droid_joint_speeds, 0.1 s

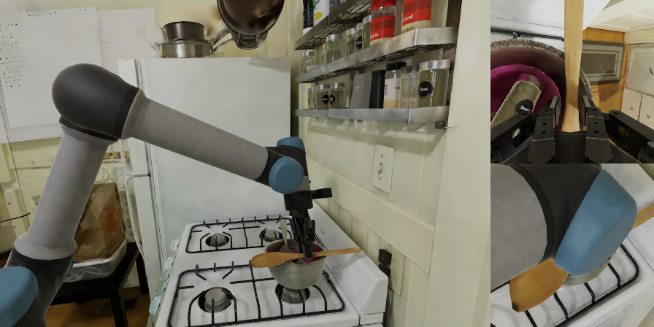R joints -186 -63 89 -113 -113 8, 631 -28 143, -9 -37 -92, -22 -90 38, 27. Camera 262 -520 517, 38 90 -22, 92 -40 -4

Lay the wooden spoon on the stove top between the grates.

[0.00, -0.01, 0.00, 0.00, 0.00, -0.04, 1.00]
